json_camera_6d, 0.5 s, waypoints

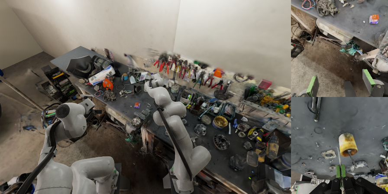R 206 65 1278, 34 85 40, 78 -49 38, 4. L -389 118 885, 0 15 99, 100 -3 0, 88. Camera 1152, -2 -63 -78
{"right": {"position": [0.206, 0.065, 1.278], "rotation": [-0.523, -0.185, 0.832, 0.782, -0.492, 0.383], "gripper": 0.004}, "left": {"position": [-0.389, 0.118, 0.885], "rotation": [-0.034, -0.988, 0.152, 0.999, -0.034, 0.005], "gripper": 0.088}}

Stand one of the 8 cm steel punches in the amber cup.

{"right": {"position": [0.232, 0.070, 1.268], "rotation": [-0.551, 0.074, 0.831, 0.637, -0.607, 0.476], "gripper": 0.000}, "left": {"position": [-0.389, 0.118, 0.885], "rotation": [-0.034, -0.988, 0.152, 0.999, -0.034, 0.005], "gripper": 0.088}}
